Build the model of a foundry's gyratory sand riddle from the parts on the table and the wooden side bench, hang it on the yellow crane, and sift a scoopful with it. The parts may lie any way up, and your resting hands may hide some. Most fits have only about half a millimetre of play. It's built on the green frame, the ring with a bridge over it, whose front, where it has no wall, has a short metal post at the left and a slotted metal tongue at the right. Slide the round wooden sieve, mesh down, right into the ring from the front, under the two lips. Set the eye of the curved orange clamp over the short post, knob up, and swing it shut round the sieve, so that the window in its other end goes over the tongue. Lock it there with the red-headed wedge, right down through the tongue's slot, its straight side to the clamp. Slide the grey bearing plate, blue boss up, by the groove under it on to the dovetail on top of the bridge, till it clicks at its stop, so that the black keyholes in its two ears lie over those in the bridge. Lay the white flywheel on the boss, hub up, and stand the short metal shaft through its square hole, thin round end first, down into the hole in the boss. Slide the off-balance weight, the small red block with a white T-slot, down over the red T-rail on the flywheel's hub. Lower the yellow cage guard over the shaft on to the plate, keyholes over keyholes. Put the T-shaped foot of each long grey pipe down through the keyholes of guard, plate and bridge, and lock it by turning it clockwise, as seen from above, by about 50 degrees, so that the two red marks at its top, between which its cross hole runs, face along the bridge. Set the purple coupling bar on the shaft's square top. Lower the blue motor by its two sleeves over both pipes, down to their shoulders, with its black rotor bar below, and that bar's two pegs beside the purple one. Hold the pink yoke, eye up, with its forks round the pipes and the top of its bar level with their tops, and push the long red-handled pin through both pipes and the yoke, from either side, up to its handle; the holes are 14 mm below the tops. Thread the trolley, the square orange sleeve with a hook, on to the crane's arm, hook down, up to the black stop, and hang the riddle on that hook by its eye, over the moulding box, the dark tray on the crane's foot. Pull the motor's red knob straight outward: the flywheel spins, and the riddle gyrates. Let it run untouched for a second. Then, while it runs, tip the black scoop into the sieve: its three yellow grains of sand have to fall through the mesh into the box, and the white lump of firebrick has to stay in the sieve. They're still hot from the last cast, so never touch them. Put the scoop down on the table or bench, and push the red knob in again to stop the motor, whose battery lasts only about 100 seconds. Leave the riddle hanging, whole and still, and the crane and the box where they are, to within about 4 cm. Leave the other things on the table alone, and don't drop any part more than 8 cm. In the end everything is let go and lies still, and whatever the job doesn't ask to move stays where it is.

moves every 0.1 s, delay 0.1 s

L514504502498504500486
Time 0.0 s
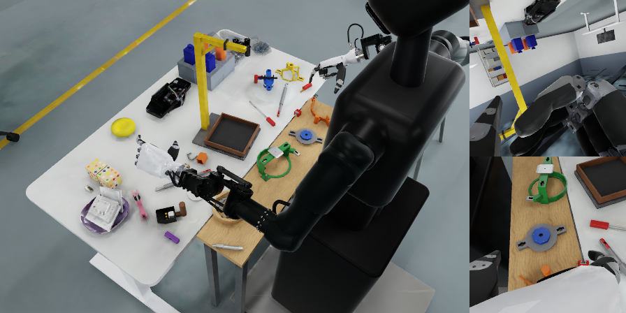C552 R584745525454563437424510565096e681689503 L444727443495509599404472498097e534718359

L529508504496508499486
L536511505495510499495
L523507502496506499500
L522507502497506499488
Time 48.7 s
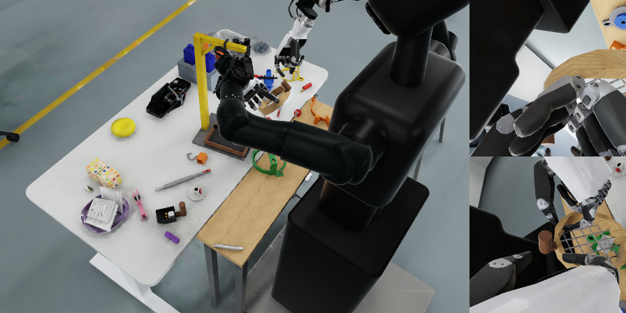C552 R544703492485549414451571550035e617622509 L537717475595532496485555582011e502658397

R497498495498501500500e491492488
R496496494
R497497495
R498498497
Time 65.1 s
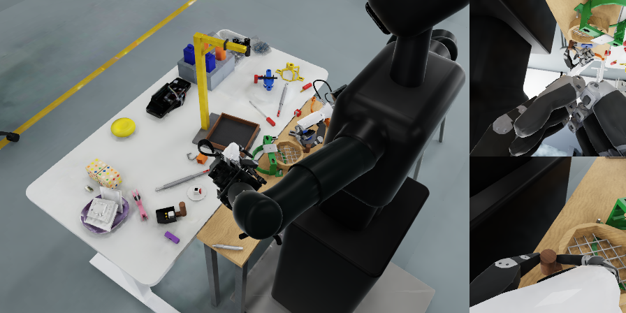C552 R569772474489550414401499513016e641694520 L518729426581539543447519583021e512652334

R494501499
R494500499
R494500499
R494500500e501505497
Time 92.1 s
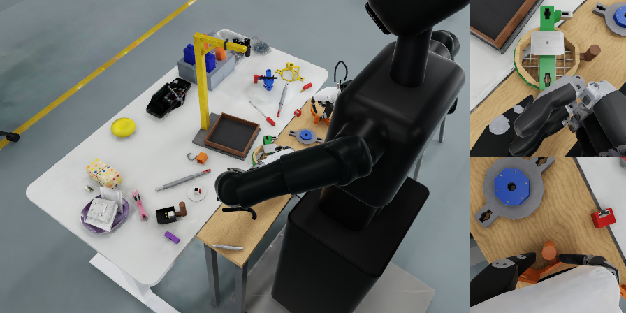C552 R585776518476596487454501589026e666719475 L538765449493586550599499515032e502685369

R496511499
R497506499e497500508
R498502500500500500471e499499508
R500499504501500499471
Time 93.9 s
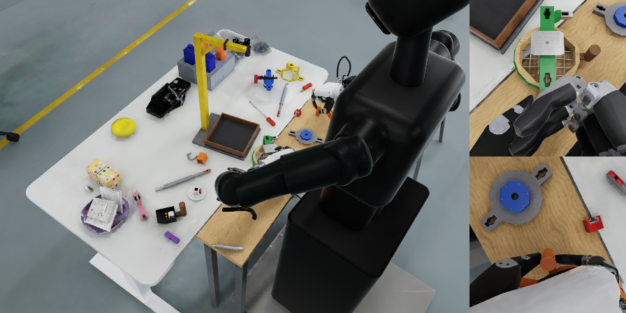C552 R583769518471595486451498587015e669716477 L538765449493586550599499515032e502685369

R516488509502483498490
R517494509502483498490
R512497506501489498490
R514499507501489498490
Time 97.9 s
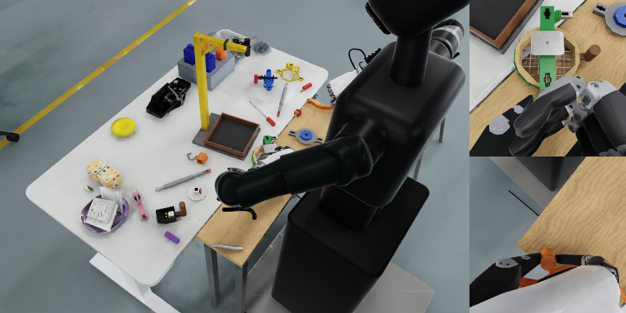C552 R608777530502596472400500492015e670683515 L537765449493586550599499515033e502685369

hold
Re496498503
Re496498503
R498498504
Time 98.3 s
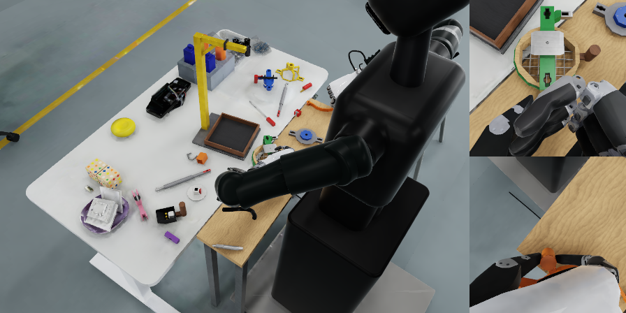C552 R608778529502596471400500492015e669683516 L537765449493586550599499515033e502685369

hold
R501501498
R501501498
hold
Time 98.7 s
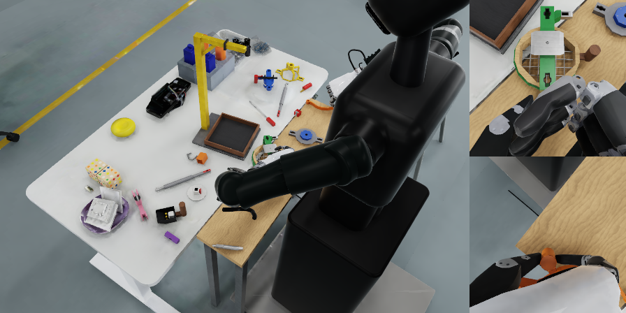C552 R608778530502596472400500492015e669683516 L537765449493586550599499515033e502685369

hold
hold
R500502501
R500504501500499500490
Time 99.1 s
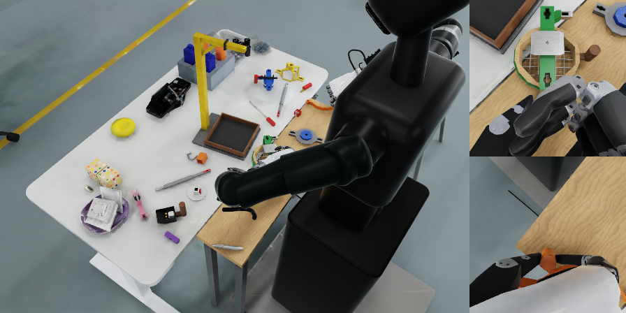C552 R608778530502596472400500492015e669683516 L537765449493586550599499515033e502685369

R500505500
R500504499
R500504499
R500505499500500501490
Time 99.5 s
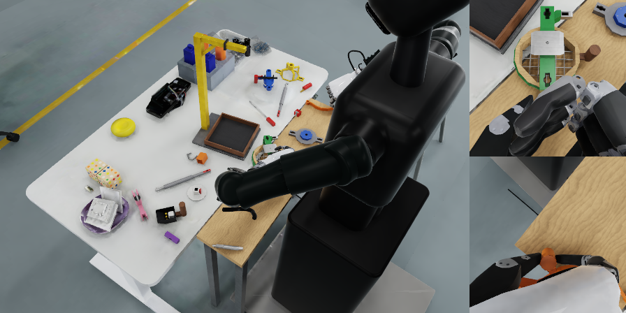C552 R608779530502596472400500491015e668684516 L537765449493586550599499515033e502685369

R500505499
R501505498
R502504498
R500500500
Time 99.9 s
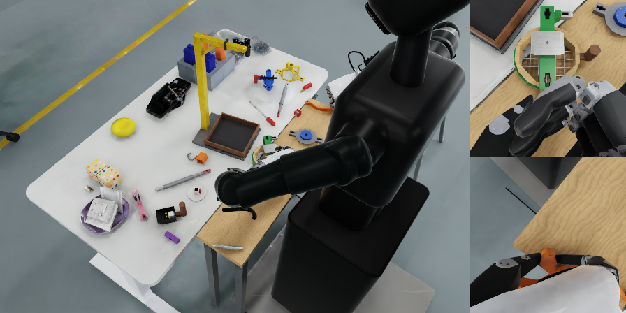C552 R608780531501596473400498491015e668685516 L537765449493586550599499515033e502685369

R500500500500500500490
R500499500
R501500499
hold
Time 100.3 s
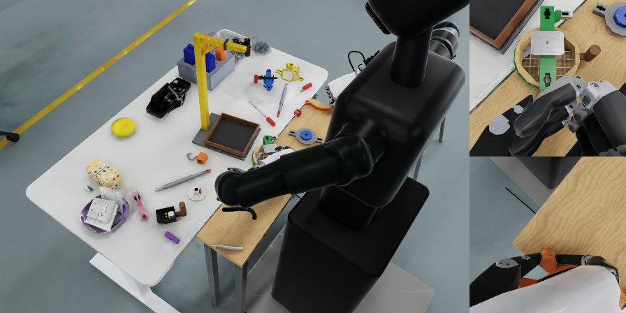C552 R607780531501596473400498491015e668685516 L537765449493586550599499515033e502685369

hold
hold
hold
R500500500500500500516
R500500500500500500516
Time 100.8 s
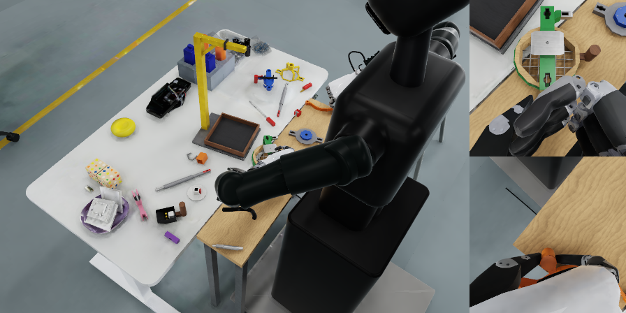C552 R608780530501596473400498491015e668685516 L537765449493586550599499515033e502685369

R500500500500500500511
hold
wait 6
R500490502
R501481505
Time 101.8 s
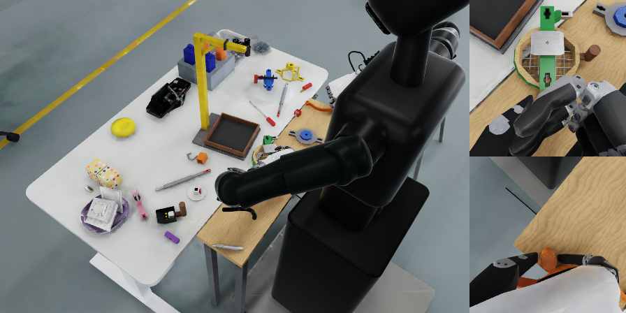C552 R608779530501596472400498491021e668684516 L537765449493586550599499515033e502685369

R502476508
R503477508
R502486505
R501495502
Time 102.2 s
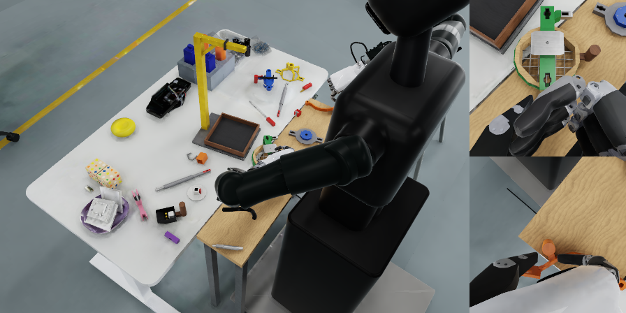C552 R608771533501596472400498491022e670678516 L537765449493586550599499515033e502685369

hold
hold
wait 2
R501488500499508501500
R502475498498516502500
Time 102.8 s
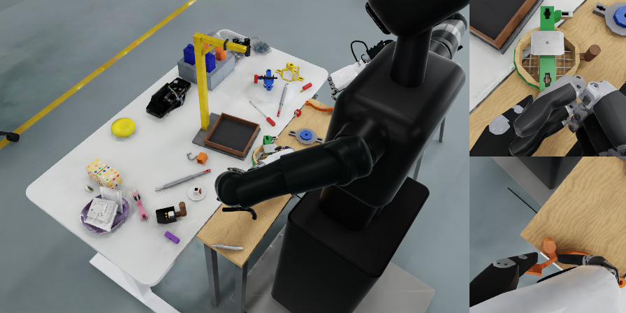C552 R607769533499596472400497493022e671676516 L537765449493586550599499515033e502685369

R508479497497518501500
R509487498497518500500
R507492498497518500505
R505493497497518501505
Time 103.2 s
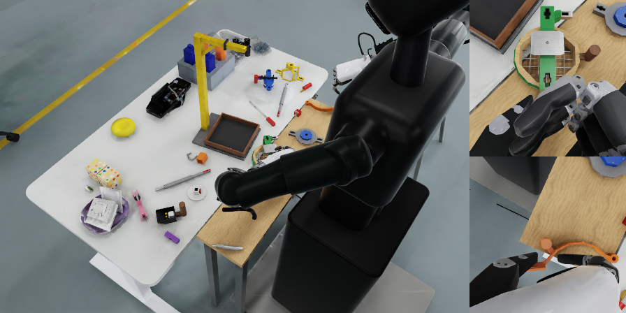C552 R608762533489595470402494520022e676667515 L537765449493586550599499515033e502685369

R504495497497518501500
R504497497496518501500
R504498497496519502500
R504500497497519502500
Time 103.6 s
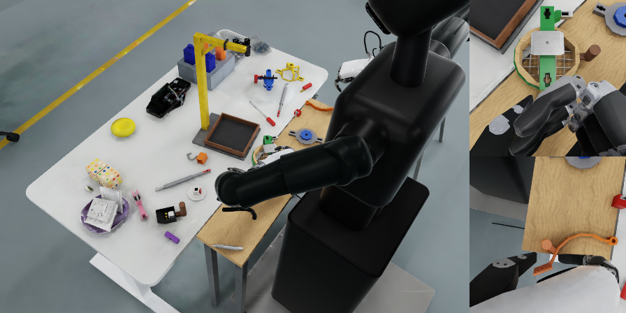C552 R609759533478593471412493546024e677663514 L537765449493586550599499515033e502685369

R504502496497518501500
R503502496496518501500
R502503496496518502505e508509493
R501505496497518502505e509513492
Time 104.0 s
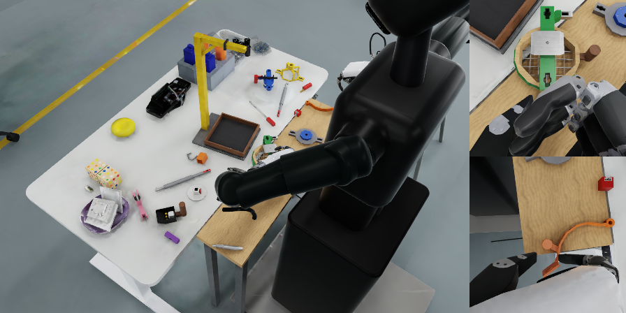C552 R609759533468591476428493569024e678663513 L537765449493586550599499515033e502685369

R508512491495519501500
R502509493495519502500
R501509495496519502500
R499509496497519503500
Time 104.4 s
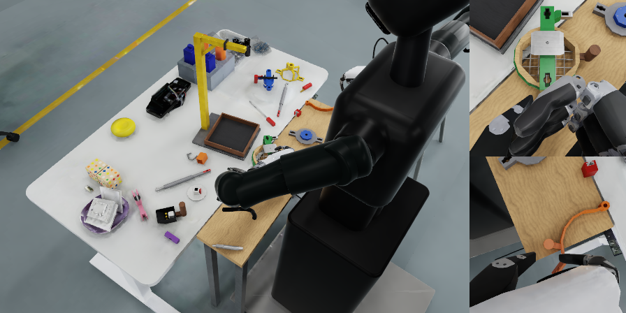C552 R611762532460590481450495586026e681669510 L537765449493586550599499515033e502685369

R499510496497516503500e510529483
R498510496497513503500e511528480
R505515491495512501500
R502509495497508501500
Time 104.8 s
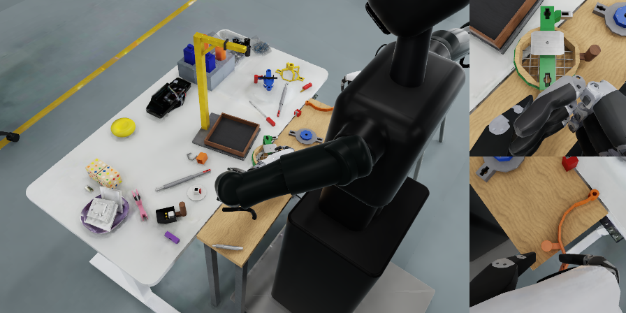C552 R611765532454588488470497595026e684678505 L537765449493586550599499515033e502685369

R500506499499505501500e506516485
R499506500500504501500e507517482
R504511494498504500500
R502508497498504500500
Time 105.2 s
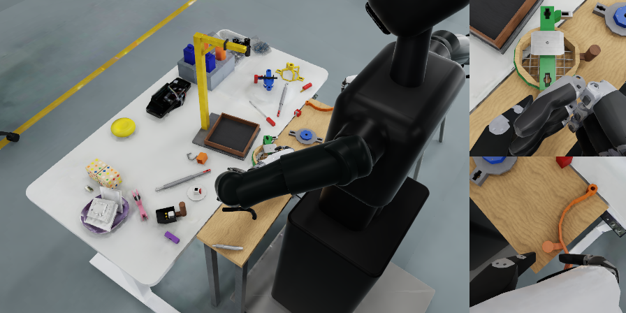C552 R611767532452587491477498597026e685685500 L537765449493586550599499515033e502685369

R501506499499503500500e504513485
R499505500500503500500e504515482
R503509495498503500500
R501506498499503501500
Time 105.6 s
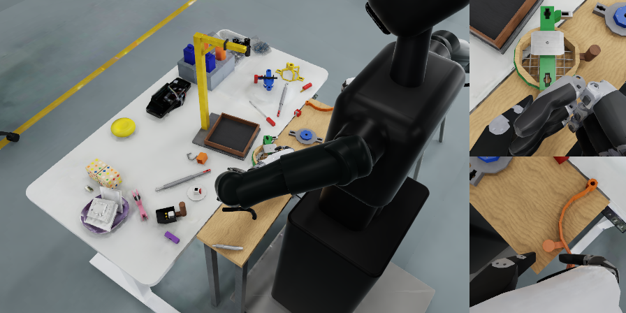C552 R611770532452587492481498598026e686689495 L537765449493586550599499515033e502685369

R501505499499503501500e502512485
R500505499499503500500e502514482
R502508495498503500500
R501507498499503501500
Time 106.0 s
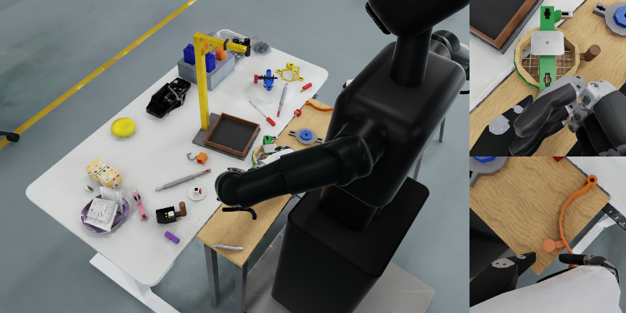C552 R611771532451587493484499599026e686693490 L537765449493586550599499515033e502685369

R501506500500503500500
R500505499500503500500e499513482
R499502500e500510485
R501504495
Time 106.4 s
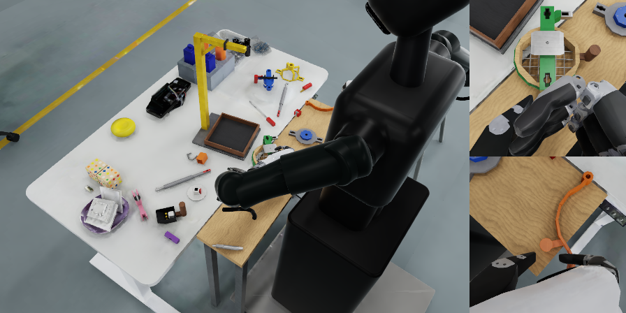C552 R611773532450587495488499599026e686697487 L537765449493586550599499515033e502685369

R501502498
hold
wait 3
R497504500
R495508500
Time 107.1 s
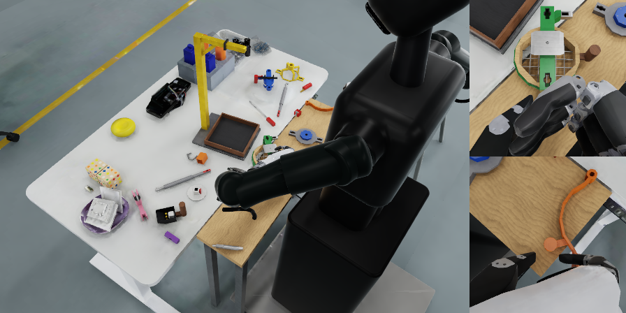C552 R611774531451587495488500599026e686698485 L537765449493586550599499515033e502685369

R492509500
R491509500e492517483
R491509500e492519479
R493512495
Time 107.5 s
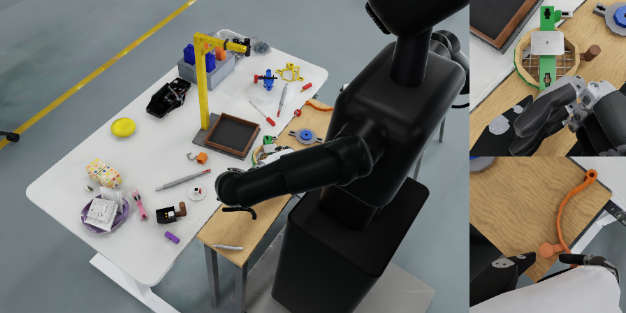C552 R609777532451587495488498599026e684702482 L537765449493586550599499515033e502685369

R496507497
R496502500499500501471
R498500500500500501471e498504492
R499499501500500500488e499504492
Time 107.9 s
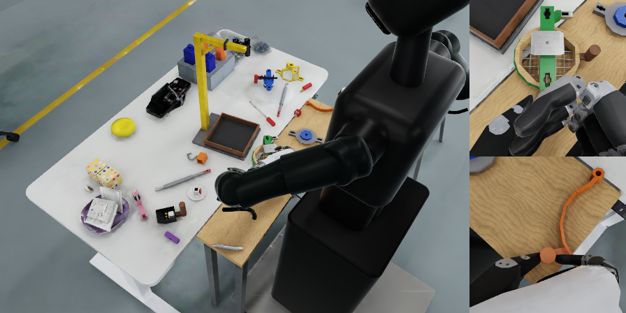C552 R608779531450587494488500599016e682705479 L537765449493586550599499515033e502685369

R500501498499500500488
R499500500500500500488
R499490500
R499480501
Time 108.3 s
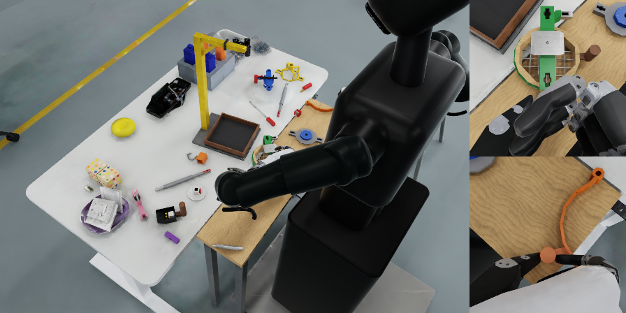C552 R607779531450587494488500599016e682706477 L537765449493586550599499515033e502685369

R501475500
R502475500e505499482
R501486500e501503481
R500499494
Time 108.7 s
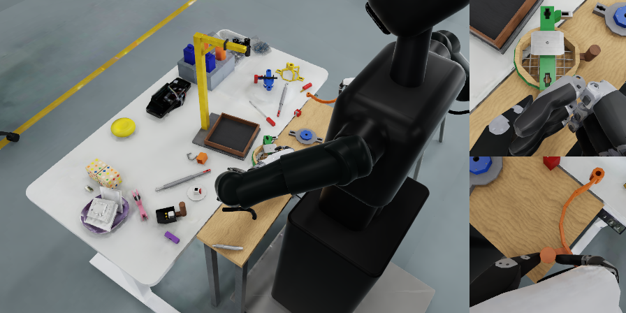C552 R607769532451587495488499599016e684704476 L537765449493586550599499515033e502685369

R501501498
hold
hold
hold
hold
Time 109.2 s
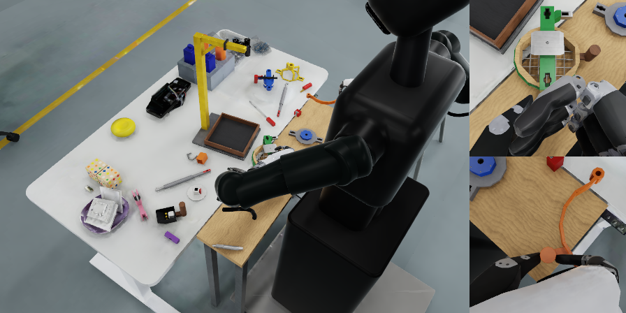C552 R607770531450587494488500599016e684705474 L537765449493586550599499515033e502684369

hold
hold
L489494492501496502500
L478487485502492503500
L475486483502492503500
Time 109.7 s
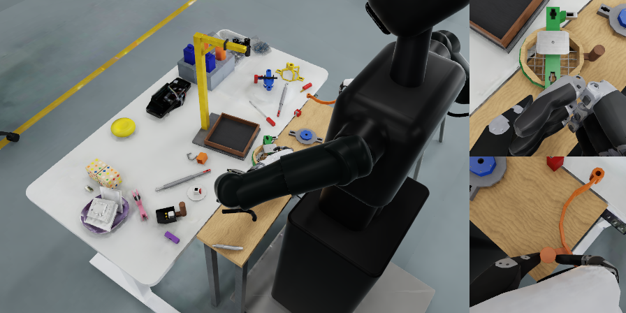C552 R607769531450587494488500599016e684705474 L535764447490586550598501518033e501683366

L475490483501492503500
L472493482501490504500
L473494482501491504500
L474495481501491505500e507493474
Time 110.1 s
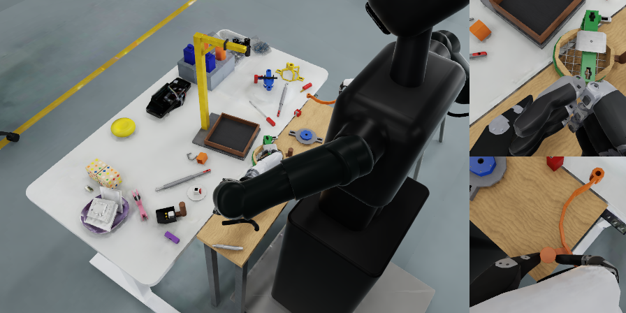C552 R607769531450587494488500599016e684705474 L524760440479584550595506530033e502677356

L471496481501491506500e508494474
L473498481500491505500
L473498481500491505500
L472498480499492506500
